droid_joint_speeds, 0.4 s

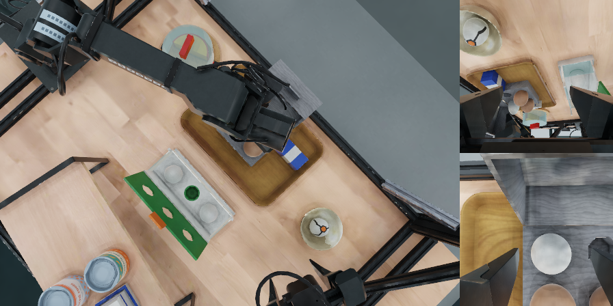R joints 23 133 116 -63 -21 -64, -248 -29 93, -40 1 -92, 2 100 0, 56. L joints -17 47 43 -56 0 0, -66 260 164, -16 -47 -87, 95 -31 0, 79. Camera -113 39 732, -4 -5 -100, -73 69 0

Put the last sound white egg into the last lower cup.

[0.00, 0.02, -0.20, 0.22, -0.01, 0.00, 0.29, 0.00, 0.00, 0.00, 0.00, 0.00, 0.00, 0.00]
